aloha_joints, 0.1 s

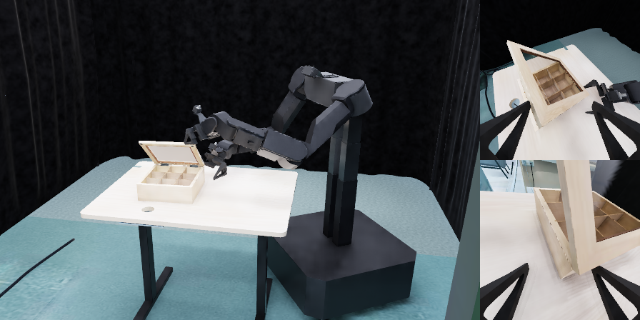R joints -26 17 29 -81 -19 16 33, 556 -85 45, 73 50 -47, 62 -77 16, 100. L joints 60 -12 -31 62 52 -35 -64, 624 19 246, 39 -69 -60, -87 -49 0, 100. Camera 1051 1677 776, -33 -88 -34, -94 35 0
[1.048, -0.212, -0.544, 1.079, 0.910, -0.604, -1.125, 1.00, -0.455, 0.303, 0.499, -1.413, -0.338, 0.281, 0.577, 1.00]

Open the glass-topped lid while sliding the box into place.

[1.051, -0.177, -0.569, 1.168, 0.913, -0.574, -1.181, 0.99, -0.447, 0.300, 0.509, -1.415, -0.336, 0.293, 0.555, 0.99]
